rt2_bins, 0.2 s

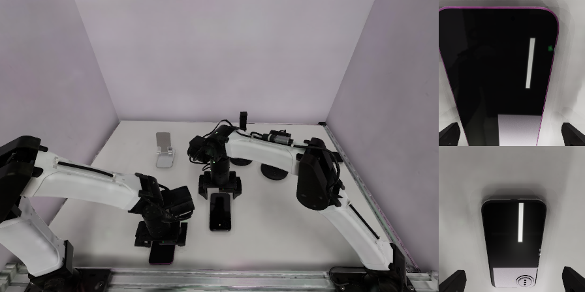R 252 6 67, -1 -1 -100, 1 -100 1, 88. L 111 170 21, 0 0 -100, 3 -100 0, 94. Camera -175 8 661, 75 0 -66, 1 -100 1

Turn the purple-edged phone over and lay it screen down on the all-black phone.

0 128 128 128 128 128 128 16 128 128 128 128 128 128 0
